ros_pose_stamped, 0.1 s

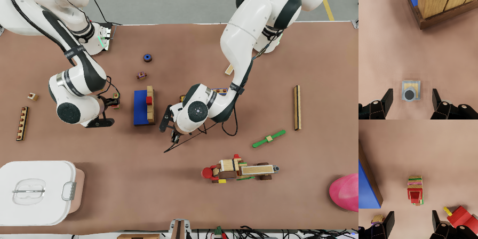R 420 -335 109, -54 -3 -84, 7 -100 -1, 63. L 562 -8 33, -9 -25 -97, -94 33 0, 64. Camera 830 28 933, -35 -2 -94, 0 100 -2
right_pose: {position: {x: 0.4204, y: -0.3354, z: 0.1094}, orientation: {x: 0.959, y: 0.035, z: -0.280, w: 0.004}}
right_gripper: {position: 0.0633}
left_pose: {position: {x: 0.5618, y: -0.0083, z: 0.0327}, orientation: {x: 0.574, y: -0.808, z: 0.076, w: 0.108}}
left_gripper: {position: 0.0644}

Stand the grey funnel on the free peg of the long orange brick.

right_pose: {position: {x: 0.4204, y: -0.3354, z: 0.1095}, orientation: {x: 0.959, y: 0.035, z: -0.280, w: 0.004}}
right_gripper: {position: 0.0640}
left_pose: {position: {x: 0.5630, y: -0.0121, z: 0.0232}, orientation: {x: 0.575, y: -0.807, z: 0.078, w: 0.105}}
left_gripper: {position: 0.0642}
